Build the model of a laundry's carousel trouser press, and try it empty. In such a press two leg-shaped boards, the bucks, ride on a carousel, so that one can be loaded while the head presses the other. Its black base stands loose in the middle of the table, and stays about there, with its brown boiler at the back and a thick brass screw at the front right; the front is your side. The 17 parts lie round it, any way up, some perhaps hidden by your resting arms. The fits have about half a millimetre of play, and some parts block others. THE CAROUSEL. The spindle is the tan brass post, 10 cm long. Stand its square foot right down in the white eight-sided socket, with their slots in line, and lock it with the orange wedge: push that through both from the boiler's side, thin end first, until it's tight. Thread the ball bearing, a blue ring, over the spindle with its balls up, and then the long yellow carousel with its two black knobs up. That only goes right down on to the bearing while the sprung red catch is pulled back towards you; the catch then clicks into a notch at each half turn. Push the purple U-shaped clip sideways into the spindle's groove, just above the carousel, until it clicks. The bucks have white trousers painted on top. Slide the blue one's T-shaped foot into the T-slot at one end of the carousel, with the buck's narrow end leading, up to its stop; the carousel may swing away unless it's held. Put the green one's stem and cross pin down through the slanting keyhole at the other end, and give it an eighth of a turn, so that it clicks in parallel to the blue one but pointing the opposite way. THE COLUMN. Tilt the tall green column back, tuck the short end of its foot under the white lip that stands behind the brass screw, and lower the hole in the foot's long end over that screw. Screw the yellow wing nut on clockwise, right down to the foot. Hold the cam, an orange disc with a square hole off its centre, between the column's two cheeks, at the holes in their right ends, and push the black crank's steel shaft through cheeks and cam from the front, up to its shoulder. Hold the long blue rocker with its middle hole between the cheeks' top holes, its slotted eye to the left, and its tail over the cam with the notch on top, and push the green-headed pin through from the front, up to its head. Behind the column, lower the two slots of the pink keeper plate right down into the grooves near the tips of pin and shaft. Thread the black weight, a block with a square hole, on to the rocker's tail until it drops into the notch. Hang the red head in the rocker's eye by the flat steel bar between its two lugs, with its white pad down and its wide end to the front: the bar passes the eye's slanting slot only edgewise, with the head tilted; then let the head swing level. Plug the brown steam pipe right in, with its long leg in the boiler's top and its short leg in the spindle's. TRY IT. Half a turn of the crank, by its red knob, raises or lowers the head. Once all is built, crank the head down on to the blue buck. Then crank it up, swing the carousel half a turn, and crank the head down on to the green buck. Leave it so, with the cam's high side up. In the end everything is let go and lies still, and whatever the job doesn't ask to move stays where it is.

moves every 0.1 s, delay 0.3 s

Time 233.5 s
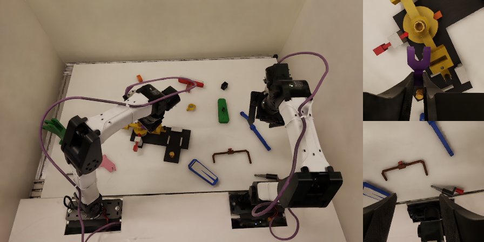C560 R567683354506594533599499484063 L463706361463587531562499578012

L500501498
hold
hold
hold
hold
L501506499500501501490
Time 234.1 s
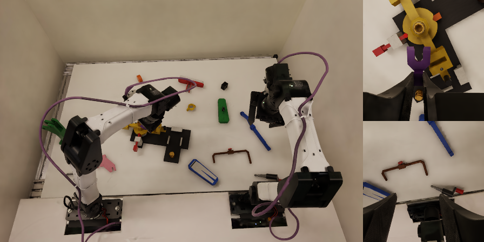C560 R567683354506594533599499484063 L463706361462587532562499578012

L501512499501502502490
L501512499501502502490
L501512501
L502510503
L502510503
L502509503
L502508504
L502507503
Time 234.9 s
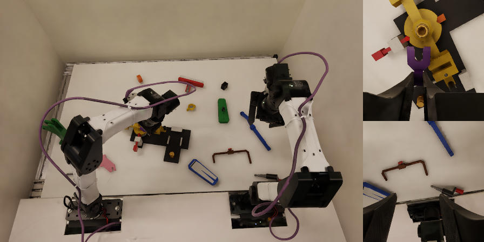C560 R567683354506594533599499484063 L462711360460586532562500578012

L500506503
L499505504
L498504504
L497503504
L497502504
